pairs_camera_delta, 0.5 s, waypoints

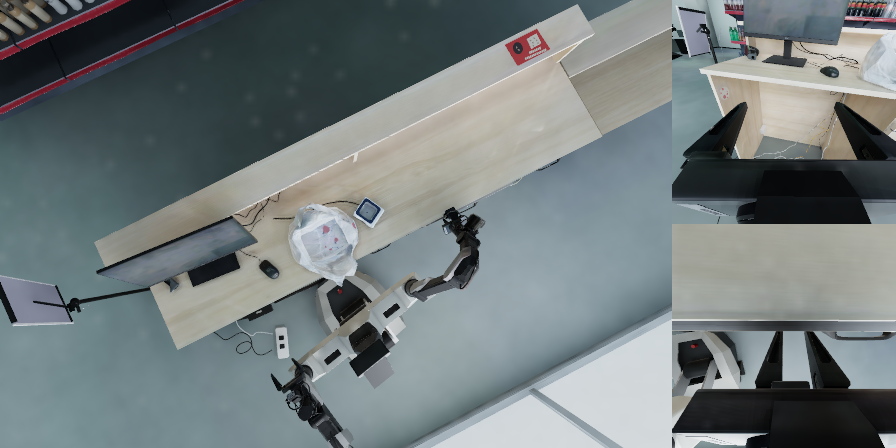R 532 -26 1602, -15 -46 87, 89 -46 -9, 24. L -223 622 1437, -61 -80 1, 80 -61 -1, 106. Camera 1548, 0 -9 -100

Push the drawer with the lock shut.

R: position x=-8 y=-12 z=+1 rotation rx=+0.5 ry=-0.5 rz=-0.9 grip=-1
